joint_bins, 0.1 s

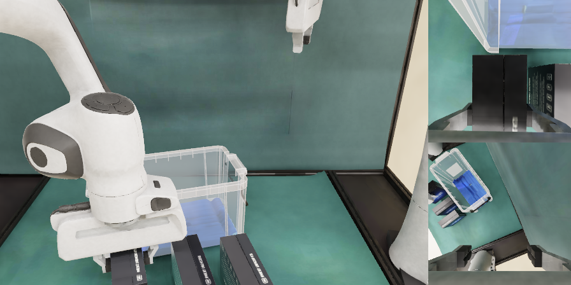R joints -14 -42 -14 -146 -10 105 33, 237 -234 411, 0 -1 -100, 92 -39 1, 78. L joints 5 4 -31 -160 9 163 -80, -87 106 109, 1 0 -100, 25 -97 0, 54. Camera -594 -30 563, 91 -2 -42, -2 -100 0

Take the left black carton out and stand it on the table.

128 128 128 128 128 128 128 255 127 130 130 128 132 129 125 170
